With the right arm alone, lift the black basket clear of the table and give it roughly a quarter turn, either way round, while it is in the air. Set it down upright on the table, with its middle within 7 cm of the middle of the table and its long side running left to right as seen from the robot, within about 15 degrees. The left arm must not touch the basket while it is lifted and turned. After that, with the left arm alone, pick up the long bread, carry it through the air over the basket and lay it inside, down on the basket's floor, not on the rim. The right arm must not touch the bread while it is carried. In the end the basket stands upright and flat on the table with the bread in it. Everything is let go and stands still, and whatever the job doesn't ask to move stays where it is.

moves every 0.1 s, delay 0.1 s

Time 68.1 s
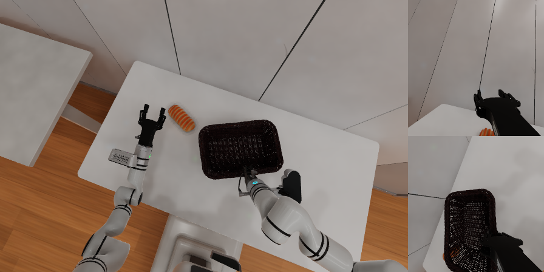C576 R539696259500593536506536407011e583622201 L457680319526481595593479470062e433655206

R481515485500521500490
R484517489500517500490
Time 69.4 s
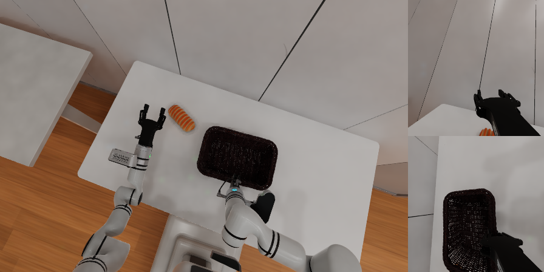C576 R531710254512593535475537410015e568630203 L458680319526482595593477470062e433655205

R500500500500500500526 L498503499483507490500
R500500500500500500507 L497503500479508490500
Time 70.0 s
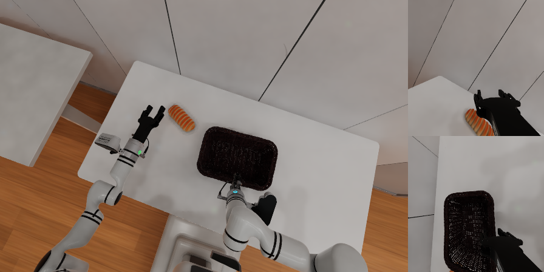C576 R531707252511593535475536410043e572626204 L458683319539517590580445476062e408645199

R535475486498498511500 L502503500475503501500
R542476484498496515500 L505504501475501503500
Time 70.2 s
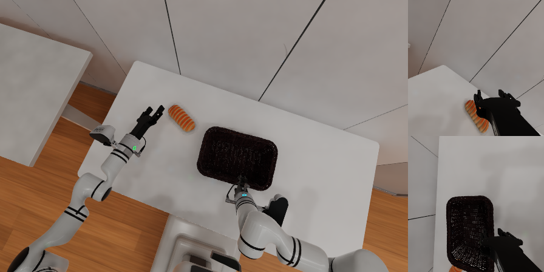C576 R537700248501594533476532409043e585623199 L458685319542538582578439488062e400636206

R548480486499497515500 L510508500475498504500
R544483487500498514500 L513509500477495506500
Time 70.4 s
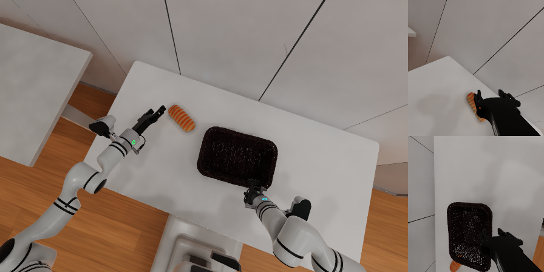C576 R544696246492594532476530408043e595621192 L459686319540550576579439499062e398632211

R537487489500500507500 L519513498478492508500
R530491491 L522516498479489509500e535497550
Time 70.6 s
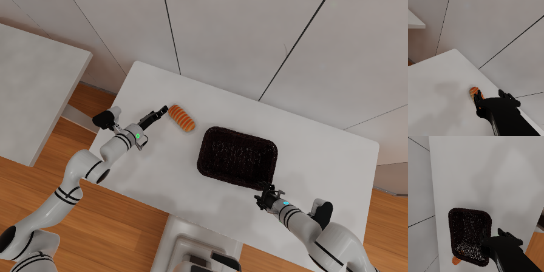C576 R553693243484593532475528407043e605618182 L460690318533565568582444514062e401631219

R513495495 L525517498482487509500
R505499499 L524519498483485510500
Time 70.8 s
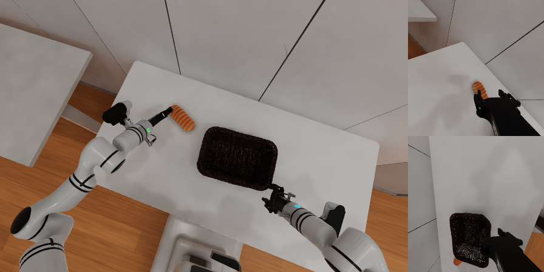C576 R558692242484593532475528407043e608616178 L464694317523577560582452530062e409631229

L525520497485485509500
L525520498488486508500
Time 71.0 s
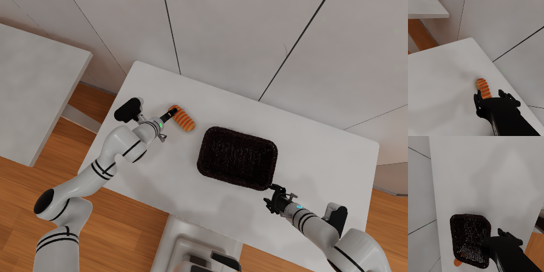C576 R558692242484593532475528407043e609615178 L469699317507586550580465549062e424630239

L521521499493490505500
L519521500496495503500
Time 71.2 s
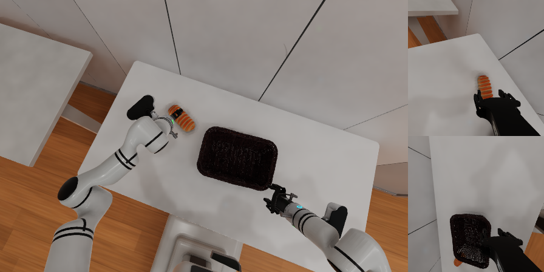C576 R558692242484593532475527407043e609615178 L474704317500589545576471558062e434630243

L509514499498498502500
L505503500
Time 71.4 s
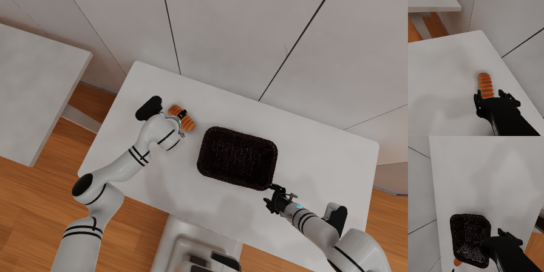C576 R558692242483593532475528407043e609615178 L476707316498590543576473560062e438630244

hold
hold
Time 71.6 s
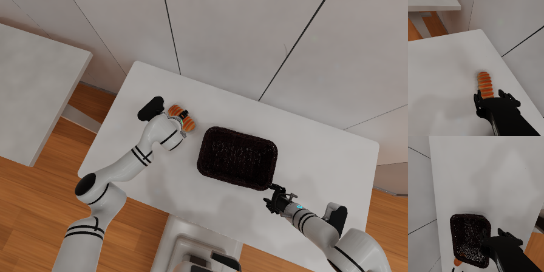C576 R558692242483593532475528407043e609615178 L476707316498590543576473560062e439630244

hold
L500513507
L501526513
L501528512
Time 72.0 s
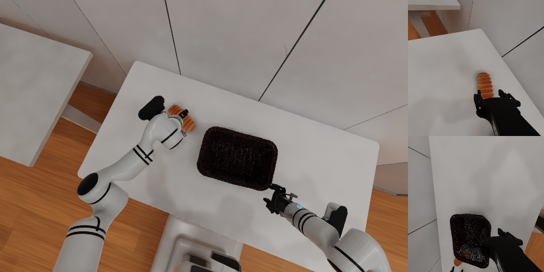C576 R558692242483593532475527407043e609615178 L475711319497590544576473560062e441630245

L501524510
L501519508
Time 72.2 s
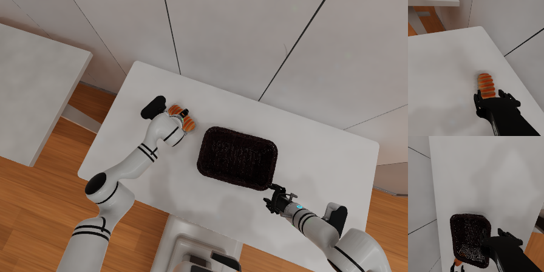C576 R558692242483593532475527407043e609615178 L475716321497590544576474559062e445630245

L502515506
L503511504
